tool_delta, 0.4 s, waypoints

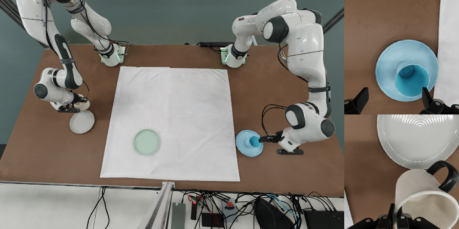R -649 940 436, -3 96 27, -100 -3 1, 9. L 560 928 144, -13 99 0, -99 -13 1, 88. Camera 1068, -2 94 33, 100 2 0

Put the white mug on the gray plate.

R582508486500497500492 L500500500500500500501
